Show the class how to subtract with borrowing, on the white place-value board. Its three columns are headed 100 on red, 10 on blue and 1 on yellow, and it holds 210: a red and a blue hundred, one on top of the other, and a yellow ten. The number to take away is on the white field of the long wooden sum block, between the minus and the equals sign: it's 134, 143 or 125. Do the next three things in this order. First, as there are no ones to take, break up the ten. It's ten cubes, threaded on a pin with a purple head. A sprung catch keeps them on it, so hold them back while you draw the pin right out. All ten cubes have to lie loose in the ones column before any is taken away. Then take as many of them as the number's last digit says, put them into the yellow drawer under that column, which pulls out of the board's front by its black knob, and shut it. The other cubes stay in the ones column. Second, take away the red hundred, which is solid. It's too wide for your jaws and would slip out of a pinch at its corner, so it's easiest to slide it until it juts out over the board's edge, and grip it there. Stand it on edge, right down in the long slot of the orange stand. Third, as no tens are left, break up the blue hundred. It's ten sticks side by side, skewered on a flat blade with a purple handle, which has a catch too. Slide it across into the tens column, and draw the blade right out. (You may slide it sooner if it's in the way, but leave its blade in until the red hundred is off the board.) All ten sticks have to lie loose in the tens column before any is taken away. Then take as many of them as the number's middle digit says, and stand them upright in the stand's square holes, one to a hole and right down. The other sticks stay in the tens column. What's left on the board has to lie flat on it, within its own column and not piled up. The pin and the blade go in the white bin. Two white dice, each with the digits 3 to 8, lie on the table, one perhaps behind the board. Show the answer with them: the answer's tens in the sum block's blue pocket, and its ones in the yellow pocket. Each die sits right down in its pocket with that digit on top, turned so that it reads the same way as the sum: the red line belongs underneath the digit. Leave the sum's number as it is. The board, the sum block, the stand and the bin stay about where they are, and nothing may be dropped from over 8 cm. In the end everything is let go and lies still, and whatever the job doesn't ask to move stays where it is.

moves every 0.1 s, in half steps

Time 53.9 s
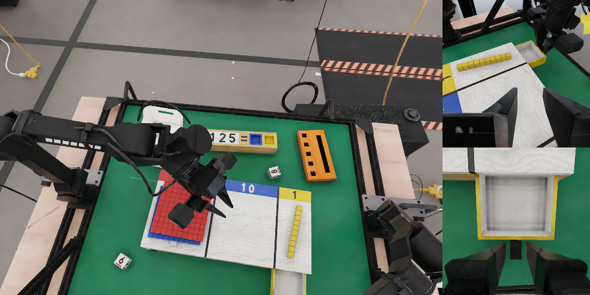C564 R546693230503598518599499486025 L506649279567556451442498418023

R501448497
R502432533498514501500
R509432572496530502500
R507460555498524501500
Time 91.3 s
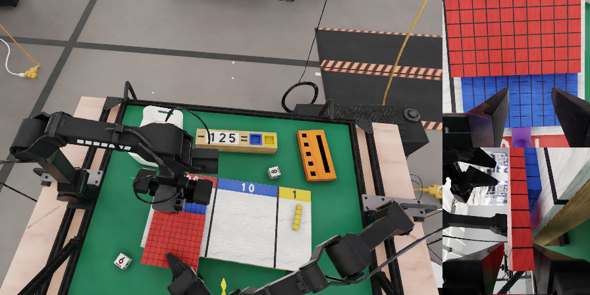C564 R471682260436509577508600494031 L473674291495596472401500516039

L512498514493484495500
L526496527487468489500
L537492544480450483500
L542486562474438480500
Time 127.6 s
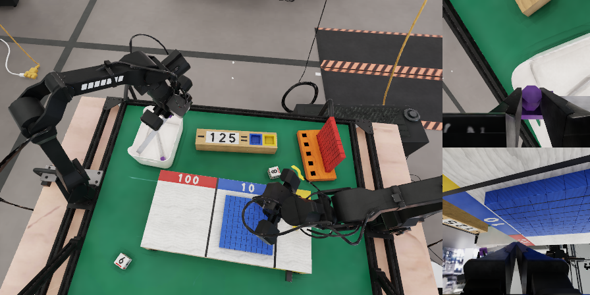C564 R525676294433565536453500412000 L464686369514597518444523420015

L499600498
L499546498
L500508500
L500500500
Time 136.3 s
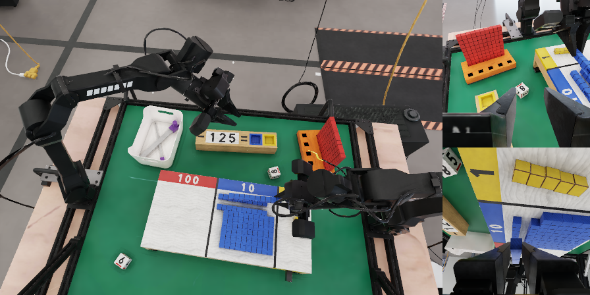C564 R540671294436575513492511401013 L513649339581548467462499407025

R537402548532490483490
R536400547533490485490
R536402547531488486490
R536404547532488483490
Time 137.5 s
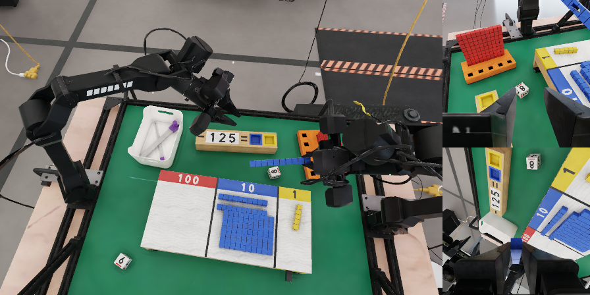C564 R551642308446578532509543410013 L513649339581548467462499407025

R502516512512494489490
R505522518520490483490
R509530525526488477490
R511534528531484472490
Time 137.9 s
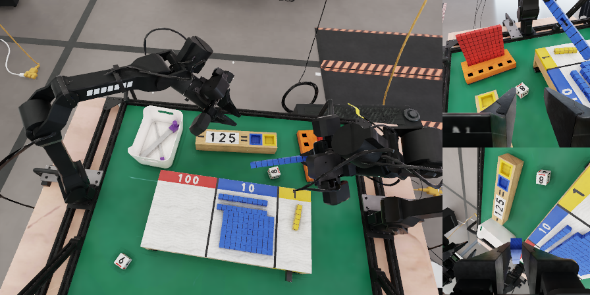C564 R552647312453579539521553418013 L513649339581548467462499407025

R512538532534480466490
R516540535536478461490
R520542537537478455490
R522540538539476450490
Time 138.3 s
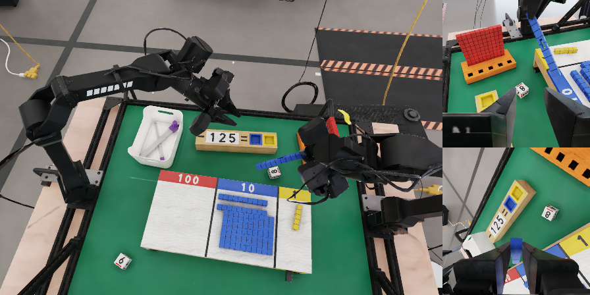C564 R556655319468579553549561438013 L513649339581548467462499407025

R524540537539472445490
R526538536536472445490
R529534534535472443490
R531532533533472439490
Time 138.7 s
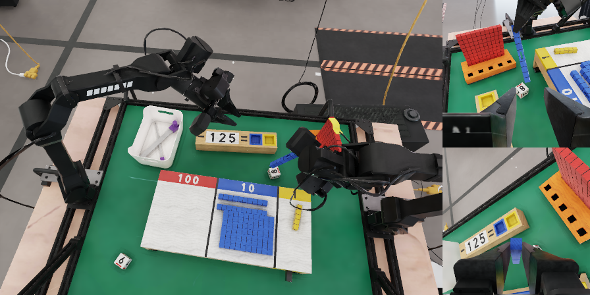C564 R561662326485573567581548466013 L513649339581548467462499407025

R530528531532472437490
R529524530529474439490
R529518525525476441490
R527516522522478443490
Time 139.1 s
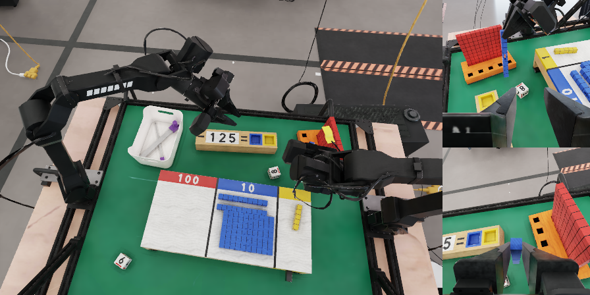C564 R567667332500562579598515489013 L513649339581548467462499407025

R525514518519480447490
R522510516517484450490
R518508513513486457490
R515504510512488467490
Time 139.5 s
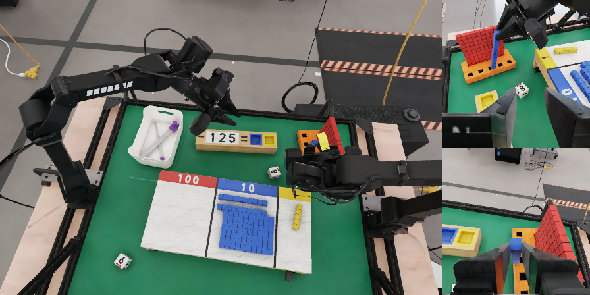C564 R572668335508552585599484500013 L513649339581548467462499407025

R510504506507492476490
R505502502506496486490
hold
hold
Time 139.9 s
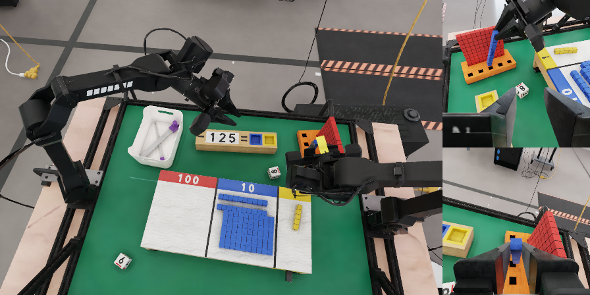C564 R573669335510548587597475502013 L513649339581548467462499407025

hold
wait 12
R500512500
R501524502
R501520502
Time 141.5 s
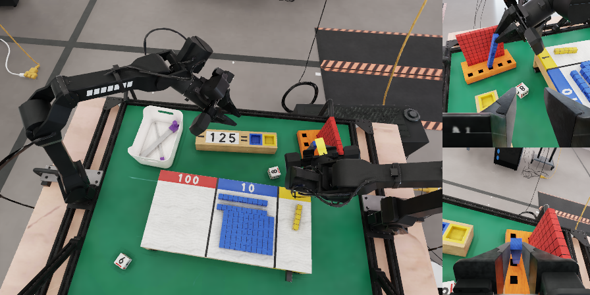C564 R573671335510548587597475502014 L513649339581548467462499407025

R491510491
R484504483
R488500486
R501498502494500506490
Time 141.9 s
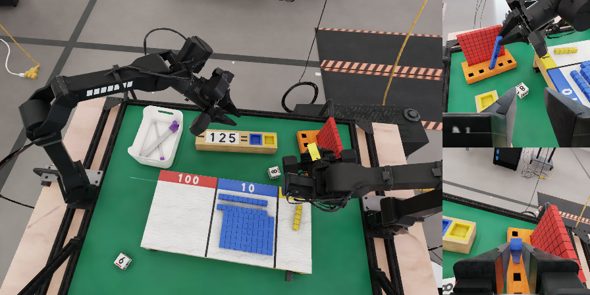C564 R571672334510548587597476502014 L513649339581548467462499407025

R508498511488498511490
R512500514486500512490
R509500509491500509490
R508500507490500507490
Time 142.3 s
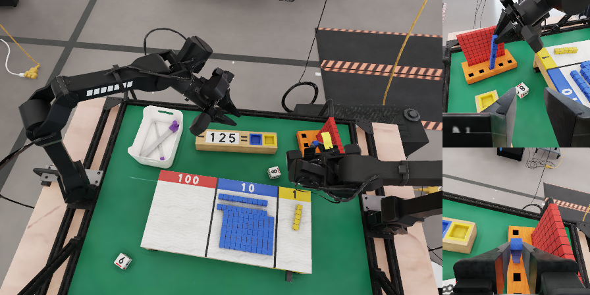C564 R573672336507555584598482503014 L513649339581548467462499407025

R509500509490498507490
R508500511490498510490
R509502509491500509490
R506500508492500506490
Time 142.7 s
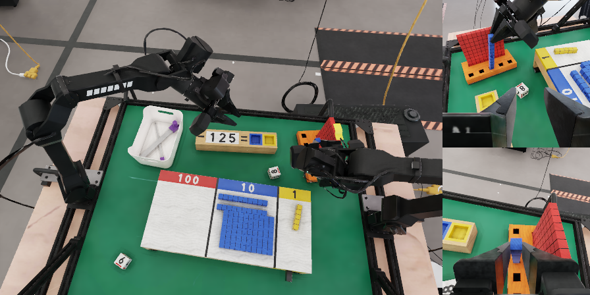C564 R575672338504560580599488505014 L513649339581548467462499407025

R505502504492500506490
R506500506494500506490
R506502506496500505490
R505502504495498503490
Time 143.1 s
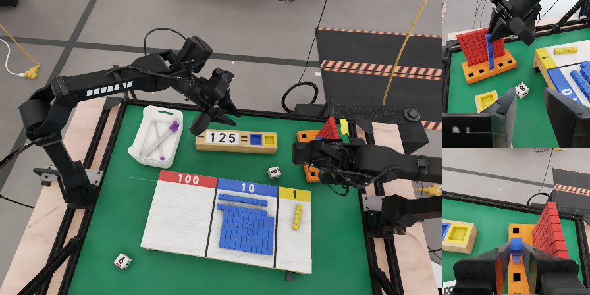C564 R576672339502563577600492505014 L513648339581548467462499407025

R505502504496498505490
R505502504496500505490
R502502504
R502500504497500504490
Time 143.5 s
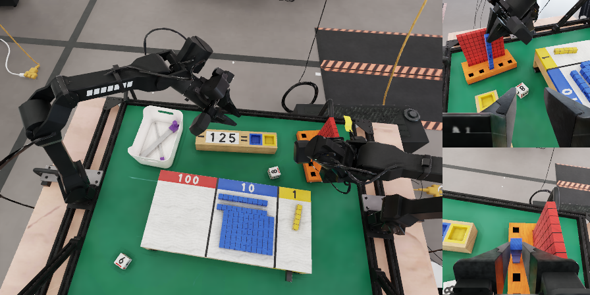C564 R577673340500565576600494505014 L513648339581548467462499407025

R504502503496500505490
R505500504496500505490
R503500505495500503490
R503502505495498503490
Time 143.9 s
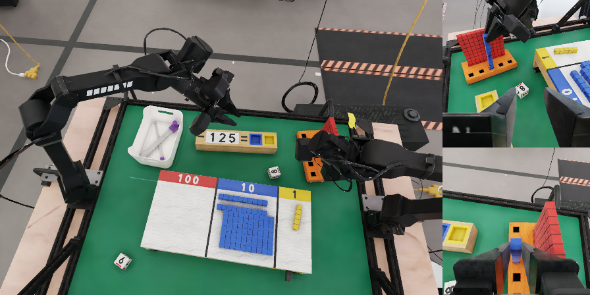C564 R578673341498568574600497505014 L513648339581548467462499407025

R506500506496498505490
R505502504496500505490
hold
hold
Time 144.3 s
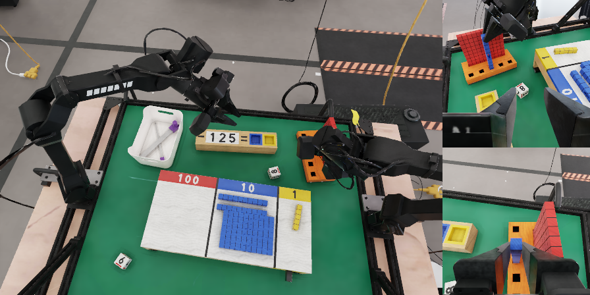C564 R578673342497569572600499505014 L513648339581548467462499407025

hold
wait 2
R501506502
R502518504
R504524503
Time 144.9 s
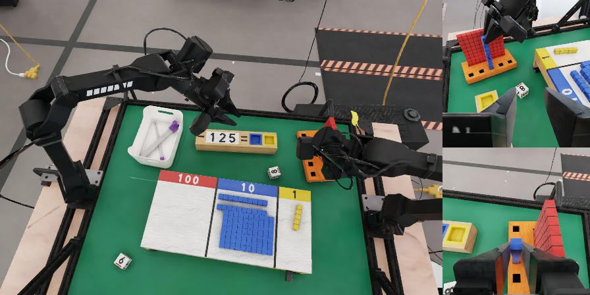C564 R578675342496569572600500505014 L513648339581548467462499407025

R503514501
R502504499
hold
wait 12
R500500500500500500514
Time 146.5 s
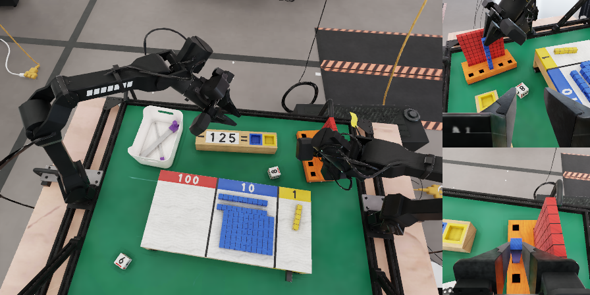C564 R579676342496569572600500505014 L513649339581548467462499407025

R500500500500500500510
R500500500500498500508
hold
hold
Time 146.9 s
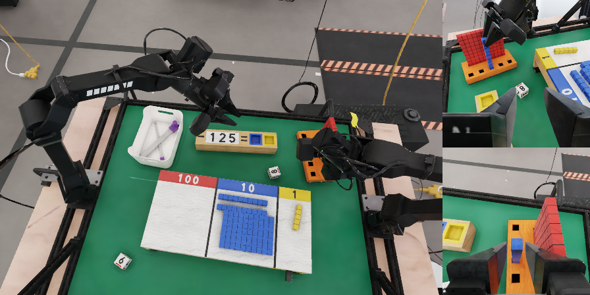C564 R579676342496569572600499506023 L513649339581548467462499407025

hold
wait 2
R501476488
R502452478
R477434456496506514500
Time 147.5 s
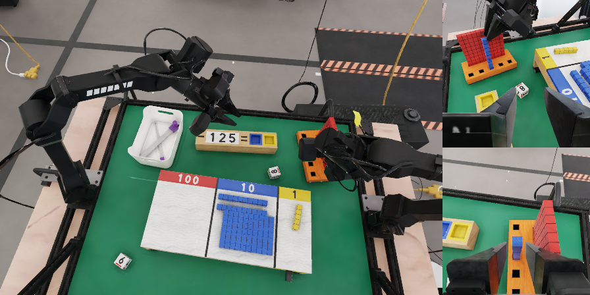C564 R578670339496570572600500506023 L513649339581548467462499407025

R454434438491514525500
R438432431488516533500
R441434432488516533500
R441432436490514532500
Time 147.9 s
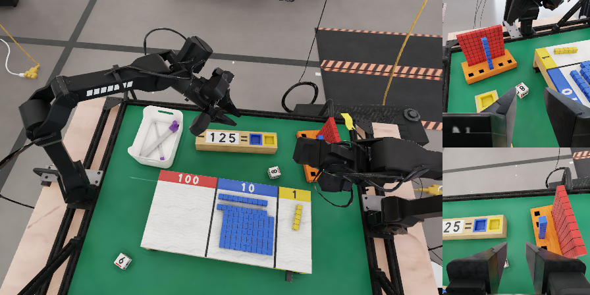C564 R567657326488573567597522494023 L513649339581548467462499407025

R440432434490514532500
R439432433490514532500
R440432434489514531500
R465458460492510520500
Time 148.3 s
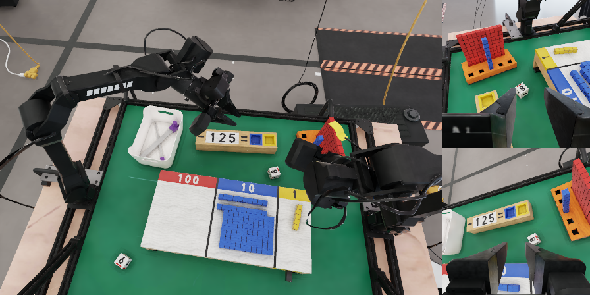C564 R555644313479574564590541483023 L513649339581548467462499407025

R488486486497504506500
hold
hold
hold
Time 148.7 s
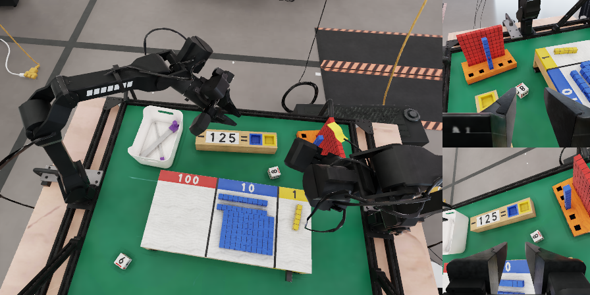C564 R555643312479574564589541482023 L513648339581548467462499407025

R499504498499502503500
R495512498495506507500
R488524495488510516500
R483532489484516525500
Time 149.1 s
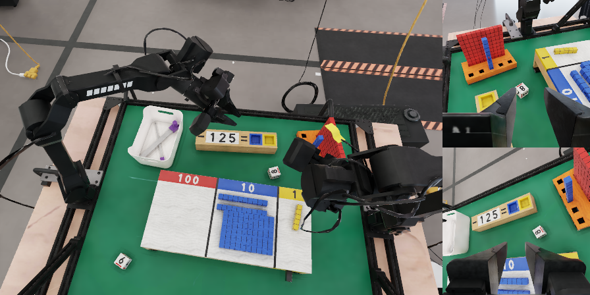C564 R553646311477576561585546475023 L513648339581548467462499407025

R478542484477522530500
R475548482471526536500
R472554481467528540500
R471556479463532542500
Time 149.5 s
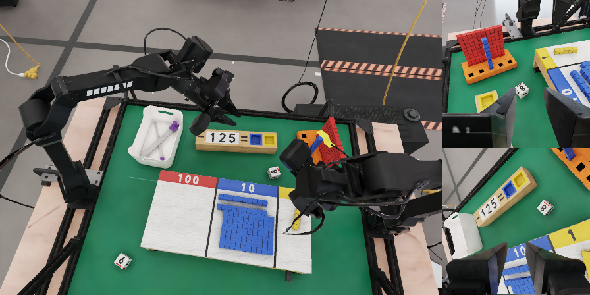C564 R548656308467580551564558450023 L513648339581548467462499407025

R470558477459534542500
R471558475455534544500
R472558472453534543500
R473554471452534541500
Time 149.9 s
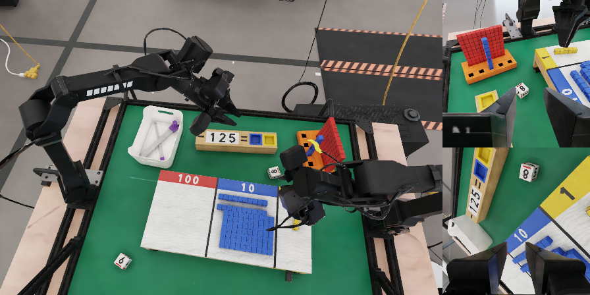C564 R542667302454581535531552421023 L513648339581548467462499407025

R477548474453534539500
R481544474452532537500
R486540473453528532500
R489534474456524528500
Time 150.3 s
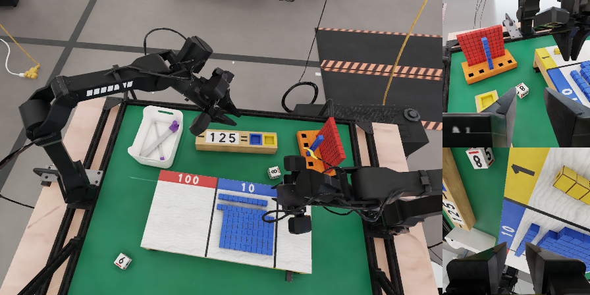C564 R538675298442578523504531405023 L513648339581548467462499407025

R491528478459520524500
R495524482466518521500
R497518486472514515500
R499514489479508511500
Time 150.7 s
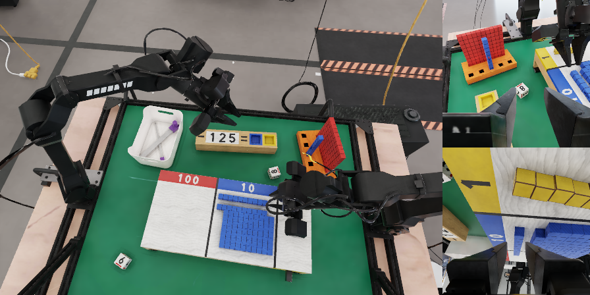C564 R537679294433573511488504401023 L513648339581548467462499407025

R501508493488506507500
R501504497
hold
hold
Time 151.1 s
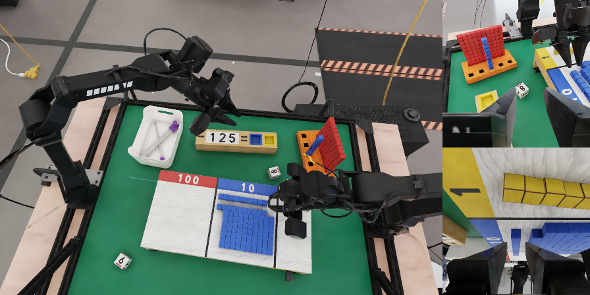C564 R537680293432572509486499401023 L513648339581548467462499407025

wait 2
R489510501
R470528503
R466534504
R481518503
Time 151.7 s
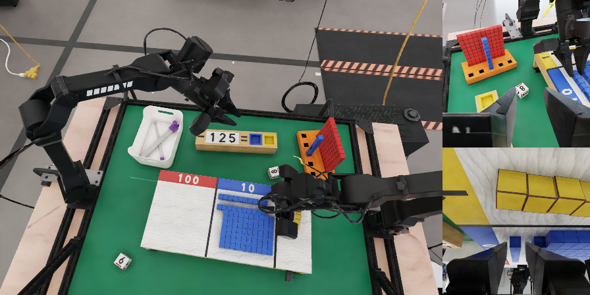C564 R532685293431572510486500401023 L513648339581548467462499407025

R496504502
hold
hold
hold
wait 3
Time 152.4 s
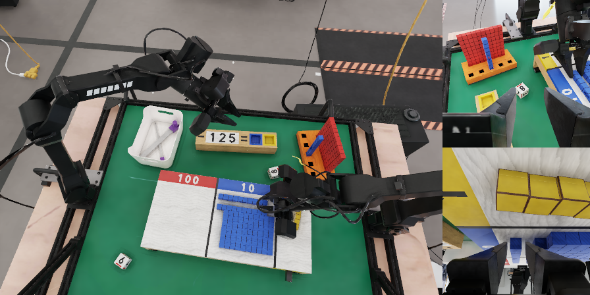C564 R532685294432572510486500401023 L513648339581548467462499407025

R500500500500500500477
R500502500500500500477
R500502500500500500487
R500500500500500500487
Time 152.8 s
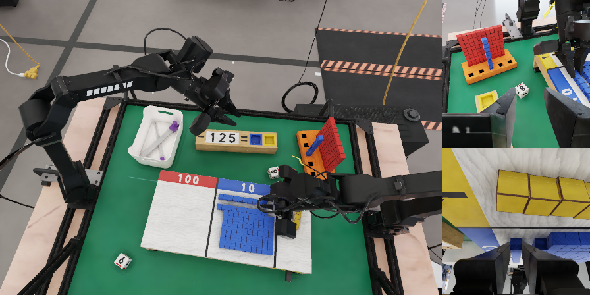C564 R532685294432572510486500401013 L513648339581548467462499407025

R500500500500500500487
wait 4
R500480500
R500460500
R505428522511494492490
R510410544523488483490
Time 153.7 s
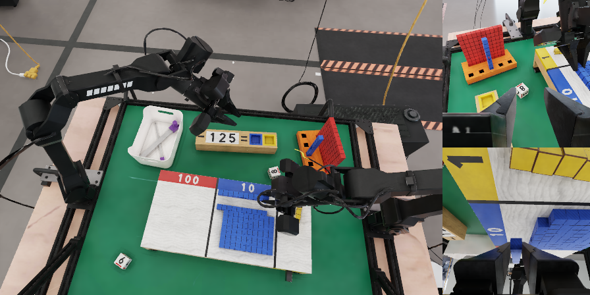C564 R532678295432573510486502401013 L513648339581548467462499407025

R514400556527486479490
R516404555527488479490
R514402556528488481490
R515402558529488478490
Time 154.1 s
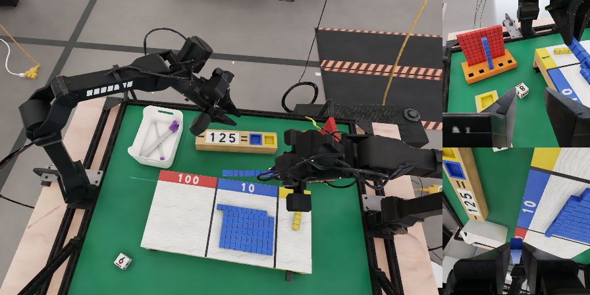C564 R535656307444580520500524403013 L513648339581548467462499407025

R514402556529488478490
R517402557527488479490
R516402555527486479490
R516402555527486479490
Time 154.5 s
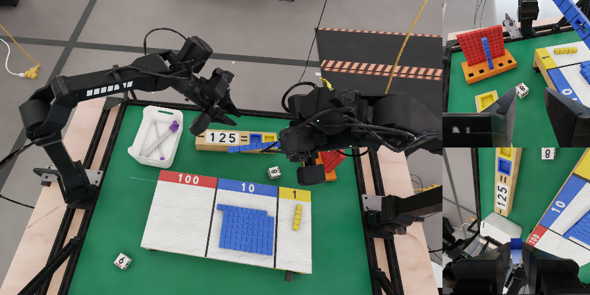C564 R538637319454583531514541410013 L513648339581548467462499407025

R509440534518492488490
R504480512507498496490
hold
hold
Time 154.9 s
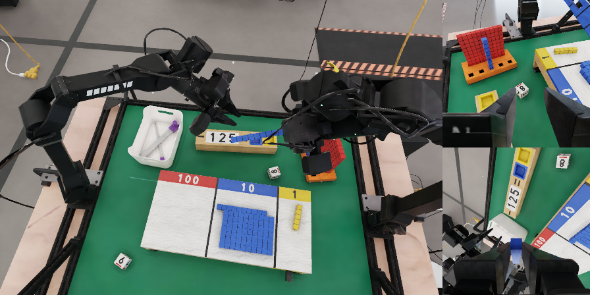C564 R539632322456583535517546413013 L513648339581548467462499407025

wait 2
R500506500503498496490
R506520499510492488490
R517542502516486475490
R527562508527480461490
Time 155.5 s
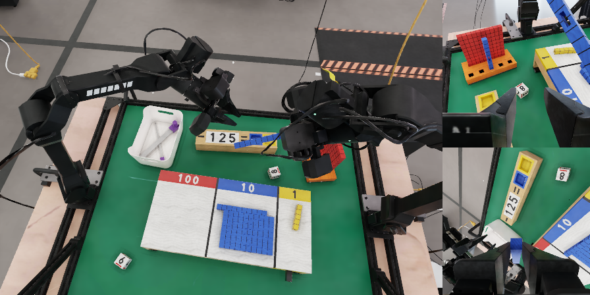C564 R541638322463585538529549418014 L513648339581548467462499407025

R538574507534472448490
R548580506540466438490
R556582507543460432490
R561578508544454425490
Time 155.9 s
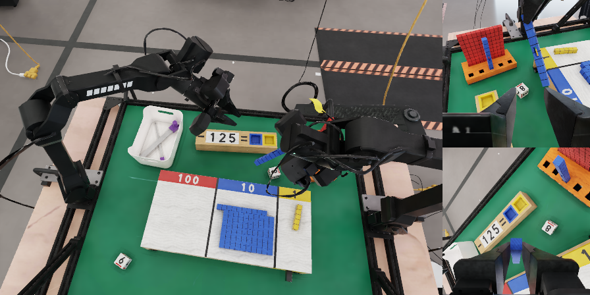C564 R551654323488582555568547444014 L513648339581548467462499407025

R566570508542452421490
R567562507541452419490
R565550506540452422490
R560538507536456427490
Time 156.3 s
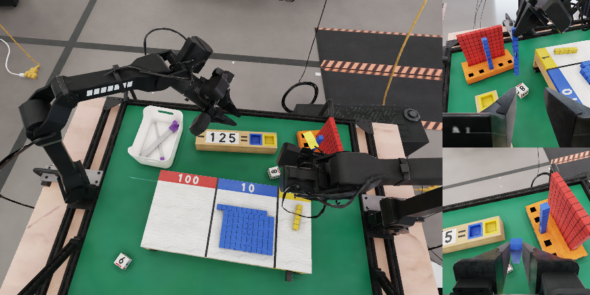C564 R565665325506565575598511482014 L513648339581548467462499407025

R553528506531462434490
R541520505526468443490
R530514502520476457490
R517506502512486476490
